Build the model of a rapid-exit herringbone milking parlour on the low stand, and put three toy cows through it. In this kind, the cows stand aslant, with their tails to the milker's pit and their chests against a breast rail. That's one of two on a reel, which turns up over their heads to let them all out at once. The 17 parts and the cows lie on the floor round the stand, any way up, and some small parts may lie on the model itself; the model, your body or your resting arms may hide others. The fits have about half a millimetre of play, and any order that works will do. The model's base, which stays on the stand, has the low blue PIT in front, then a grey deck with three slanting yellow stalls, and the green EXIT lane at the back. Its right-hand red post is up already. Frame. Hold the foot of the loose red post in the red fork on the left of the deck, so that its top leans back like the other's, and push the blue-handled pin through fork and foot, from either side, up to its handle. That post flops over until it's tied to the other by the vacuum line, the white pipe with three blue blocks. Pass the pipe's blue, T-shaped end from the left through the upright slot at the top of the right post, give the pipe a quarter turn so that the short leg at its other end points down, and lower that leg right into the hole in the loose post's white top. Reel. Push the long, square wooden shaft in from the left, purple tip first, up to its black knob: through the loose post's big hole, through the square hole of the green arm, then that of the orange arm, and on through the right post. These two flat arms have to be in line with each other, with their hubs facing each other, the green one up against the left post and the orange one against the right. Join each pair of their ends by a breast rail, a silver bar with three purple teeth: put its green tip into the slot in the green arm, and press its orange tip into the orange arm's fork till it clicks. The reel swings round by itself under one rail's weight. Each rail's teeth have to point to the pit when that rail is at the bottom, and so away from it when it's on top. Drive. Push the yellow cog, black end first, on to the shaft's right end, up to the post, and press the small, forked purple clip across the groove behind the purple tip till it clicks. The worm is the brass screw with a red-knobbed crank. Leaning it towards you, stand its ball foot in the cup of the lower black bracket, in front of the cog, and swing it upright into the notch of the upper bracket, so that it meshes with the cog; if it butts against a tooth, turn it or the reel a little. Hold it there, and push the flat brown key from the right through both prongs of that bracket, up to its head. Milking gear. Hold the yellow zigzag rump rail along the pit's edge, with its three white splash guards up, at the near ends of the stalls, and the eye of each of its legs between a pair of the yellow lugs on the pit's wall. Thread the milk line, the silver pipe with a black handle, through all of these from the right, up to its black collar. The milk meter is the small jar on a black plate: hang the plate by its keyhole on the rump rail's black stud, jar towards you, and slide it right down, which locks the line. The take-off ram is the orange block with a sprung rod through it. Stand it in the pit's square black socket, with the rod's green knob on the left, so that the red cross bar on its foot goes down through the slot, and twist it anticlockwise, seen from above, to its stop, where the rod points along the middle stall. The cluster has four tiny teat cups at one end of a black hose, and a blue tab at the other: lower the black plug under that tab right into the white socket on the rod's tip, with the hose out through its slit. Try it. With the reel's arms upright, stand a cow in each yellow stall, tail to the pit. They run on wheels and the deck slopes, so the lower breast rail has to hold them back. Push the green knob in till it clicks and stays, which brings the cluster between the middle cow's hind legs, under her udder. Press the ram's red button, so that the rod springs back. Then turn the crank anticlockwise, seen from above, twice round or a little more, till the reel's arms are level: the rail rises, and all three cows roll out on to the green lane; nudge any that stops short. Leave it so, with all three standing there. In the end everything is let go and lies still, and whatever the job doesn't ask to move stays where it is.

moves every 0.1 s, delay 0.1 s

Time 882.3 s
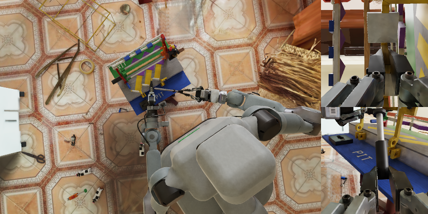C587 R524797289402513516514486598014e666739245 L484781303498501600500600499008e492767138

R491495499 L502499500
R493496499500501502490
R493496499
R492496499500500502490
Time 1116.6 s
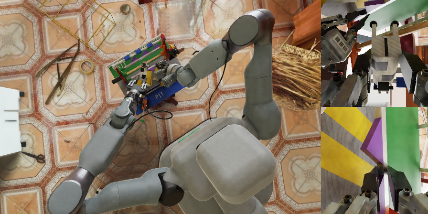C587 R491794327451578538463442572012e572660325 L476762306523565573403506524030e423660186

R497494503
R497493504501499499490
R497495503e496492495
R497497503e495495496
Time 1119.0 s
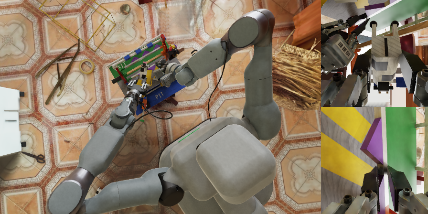C587 R491792328453580539461442571012e570657323 L476762306523565573403506524030e423660186

hold
hold
hold
hold
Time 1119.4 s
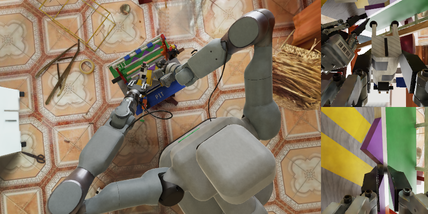C587 R491792328453580539461442571012e570657323 L476762306523565573403506524030e423660186

hold
hold
hold
hold
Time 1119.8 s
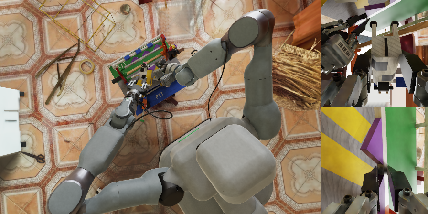C587 R491792328453579539461442571012e570657323 L476762306523565573403506524030e423660186

hold
hold
hold
hold
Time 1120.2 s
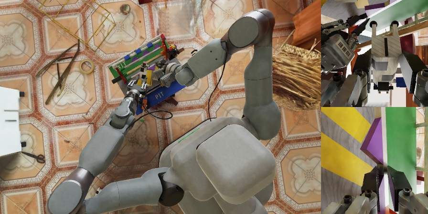C587 R491792328453579539461442571012e570657323 L476762306523565573403506524030e423660186

hold
hold
hold
hold
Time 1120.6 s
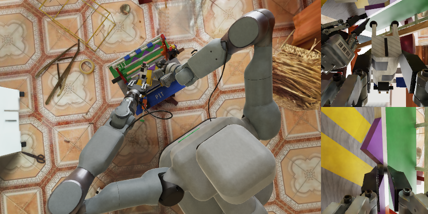C587 R491792328453579539461442571012e570657323 L476762306523565573403506524030e423660186

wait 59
R499500501500500500514
R498500503
R497501504
R498502503500500500493
R499503502500500500490
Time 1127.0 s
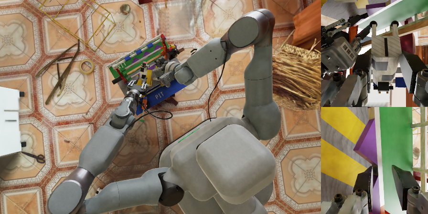C587 R489791330453579539461441571023e570657323 L476762306523565573403506524030e423660186

R499504502499500499493
R500504501
R501503499
R502502498
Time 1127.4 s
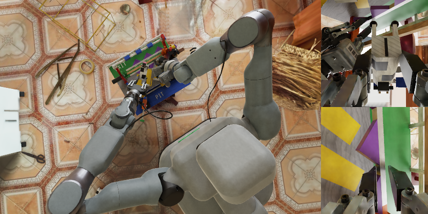C587 R488792331453579539461442571016e570657323 L476762306523565573403506524030e423660186

R502502497
R502503497
R502503498
R502502498
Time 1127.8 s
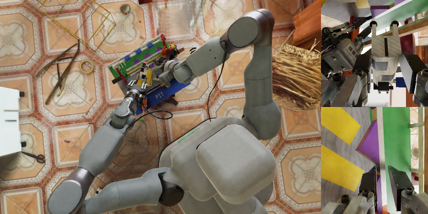C587 R488792331453579539461442571016e570657323 L476762306523565573403506524030e423660186

R502502498
R501502498
hold
hold
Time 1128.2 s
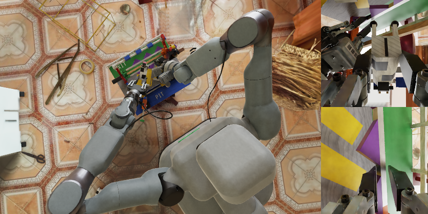C587 R489792330453579539461442571016e570657323 L476762306523565573403506524030e423660186

hold
hold
R502497499
R504494497
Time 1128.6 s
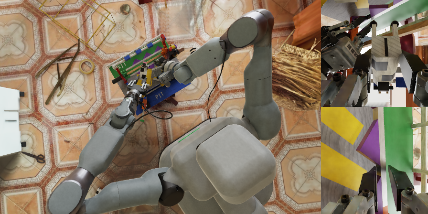C587 R489792330453580539461442572016e570657322 L476762306523565573403506524030e423660186

R504492497
R504491497
R506487495
R508484492
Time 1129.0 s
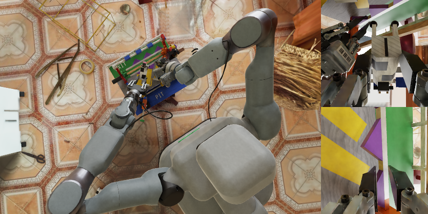C587 R491790328454580539461442572016e572655322 L476762306523565573403506524030e423660186

R508482491
R508482491e507480489
R504488495e502486491
R501495499
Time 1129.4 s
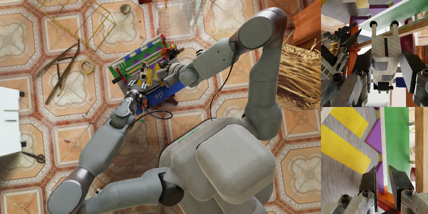C587 R495784325454580539461442572016e575649319 L476762306523565573403506524030e423660186

hold
hold
hold
hold
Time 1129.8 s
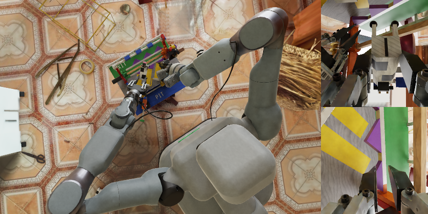C587 R495783325453580539461442572016e575648319 L476762306523565573403506524030e423660186

hold
hold
hold
hold
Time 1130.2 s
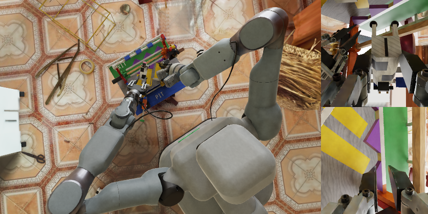C587 R495783325453580539461442571016e575648318 L476762306523565573403506524030e423660186

hold
hold
hold
hold
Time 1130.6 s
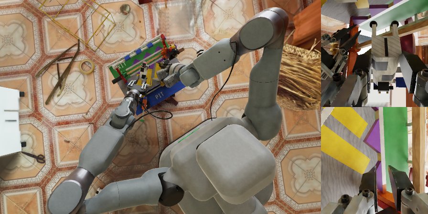C587 R495783325453579539461442571016e575648318 L476762306523565573403506524030e423660186

hold
hold
hold
hold
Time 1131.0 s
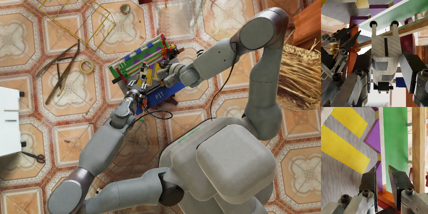C587 R495783325453579539461442571016e575648318 L476762306523565573403506524030e423660186

hold
hold
hold
hold
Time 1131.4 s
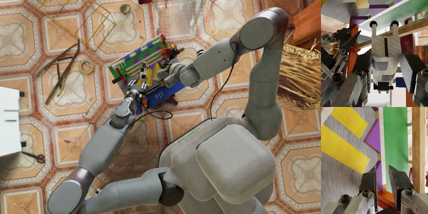C587 R495783325453579539461442571016e575648318 L476762306523565573403506524030e423660186

hold
hold
hold
hold
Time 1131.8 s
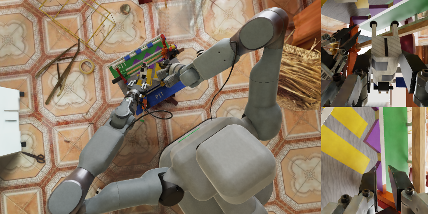C587 R495783325453579539461442571016e575648318 L476762306523565573403506524030e423660186

hold
hold
hold
hold
